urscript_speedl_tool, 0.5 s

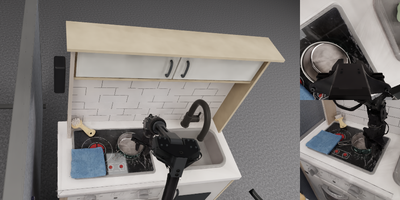R 180 852 566, 1 100 0, 95 0 -31, 27. Camera 886, 17 72 68, 97 -24 0

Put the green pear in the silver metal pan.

speedl(in_tool([0.061, 0.149, -0.065, -0.11, 0.26, 0.20]), a=5)
rq_move(0)
